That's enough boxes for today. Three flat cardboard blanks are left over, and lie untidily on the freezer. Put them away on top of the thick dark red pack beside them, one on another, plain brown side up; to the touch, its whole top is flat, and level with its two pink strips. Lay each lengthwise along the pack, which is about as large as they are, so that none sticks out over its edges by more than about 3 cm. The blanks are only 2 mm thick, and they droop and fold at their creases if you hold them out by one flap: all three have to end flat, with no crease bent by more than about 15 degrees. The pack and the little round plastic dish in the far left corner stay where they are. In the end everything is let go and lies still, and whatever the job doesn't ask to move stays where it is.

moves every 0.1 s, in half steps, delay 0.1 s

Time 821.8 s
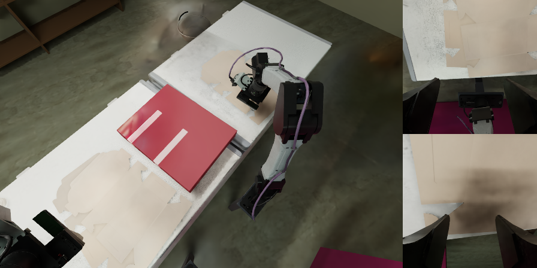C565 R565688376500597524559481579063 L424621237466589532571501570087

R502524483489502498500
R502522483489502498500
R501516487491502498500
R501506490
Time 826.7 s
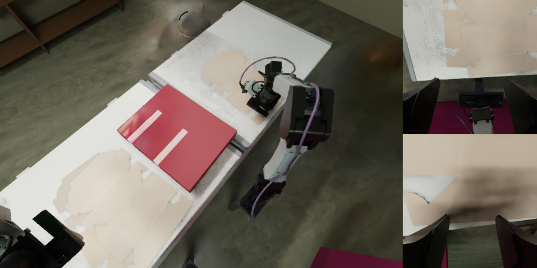C565 R576691368502597524560479577063 L424621237466589532571501570087

R511518467489496500500
R510516466489496500500
R510516466489496500500
R510516466489496500500
R510516466489498500500
R510516466489498500500
R510516466489498500500
R510516466487498502500
R510516466487498502500
R510516466487498502500
R510516466489498500500
R510516466487498502500
R502504486487498502500
R496490504489498500500
R472486513489498500500
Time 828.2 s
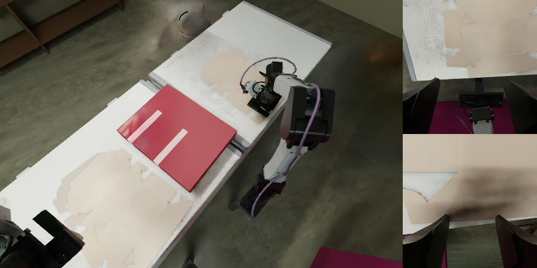C565 R577691368502597523560481578063 L424621237466589532571501570087

R454484520492498500500
R451482518
R457484515
R469486513
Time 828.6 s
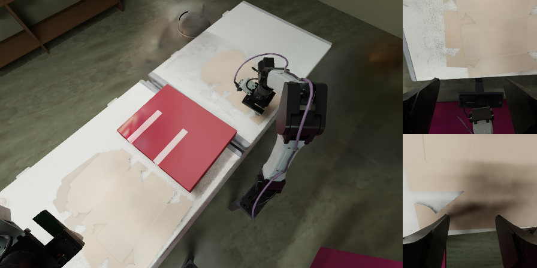C565 R569691372501598520557483580063 L424621237466589532571501570087

R475488512
R479488511
R481488509
R483488509
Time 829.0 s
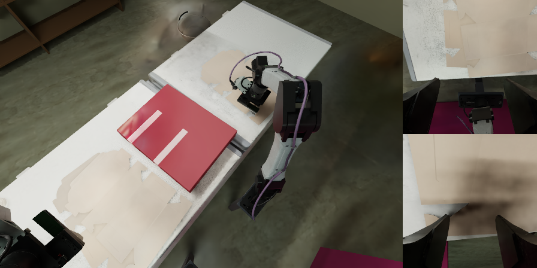C565 R565691373501598519559484579063 L424621237466589532571501570087

R489488509
R489490509
R489492509
R489494509
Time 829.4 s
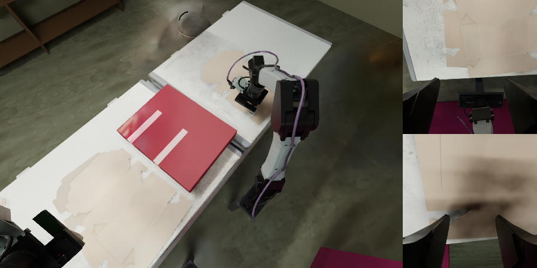C565 R563692374502598519559484579063 L424621237466589532571501570087

R493492507
R496492507
R499492507
R499492507
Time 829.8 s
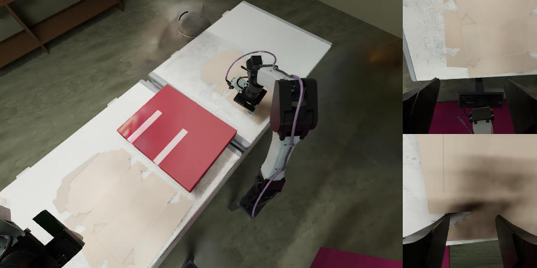C565 R562692374502598519559484579063 L424621237466589532571501570087

R499492507
R499490507
R499492504
R499492501
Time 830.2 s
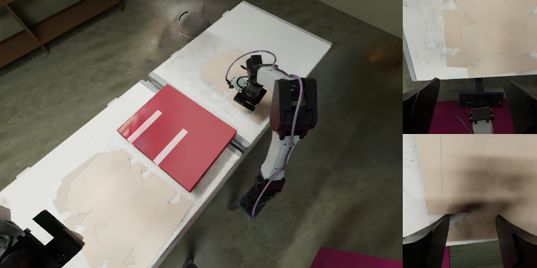C565 R562691375502598519559483579063 L424621237466589532571501570087

R499494499
R499496499
hold
hold
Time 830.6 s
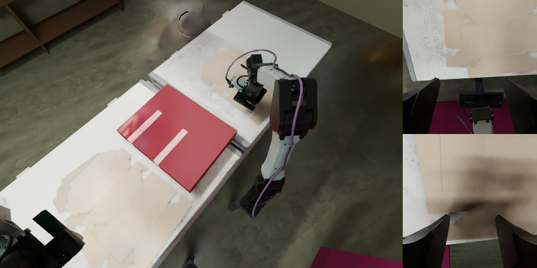C565 R562691375502598519559484579063 L424621237466589532571501570087

R500504500
R500510500
R500512500
R500518500
R501522499
R501522496
R501522496
R501520496
R501520496
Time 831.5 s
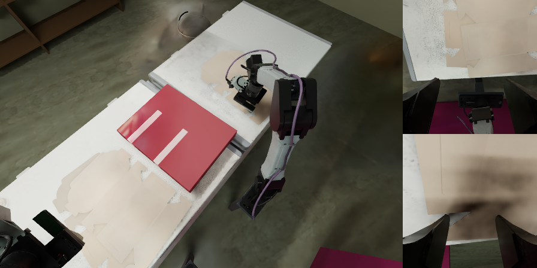C565 R562691375502598519559484579063 L424621237466589532571501570087

R501520496
R500516497
R500514497
R501514496
